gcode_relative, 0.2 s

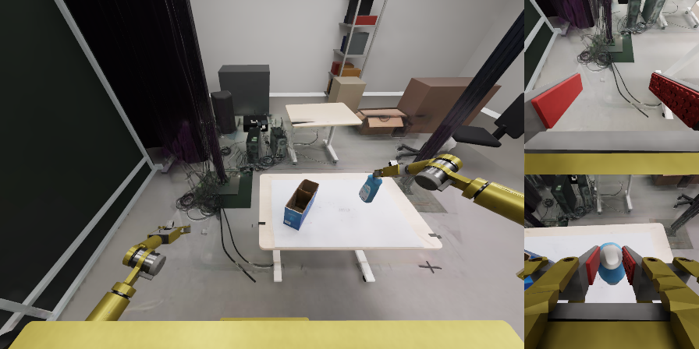R 712 -577 300, 66 -4 -75, -5 -100 0, 31. L 554 429 98, 72 3 -69, 2 -100 -2, 83. Base. Camera 61 1 912, 73 1 -68, 0 -100 -1

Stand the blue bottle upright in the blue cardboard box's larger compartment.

T1 G91 G1 X-6.8 Y43.3 Z34.7 A-0.1 B0.4 C-4.1 S0.0
M100 (base) 0.0 0.0 -0.1
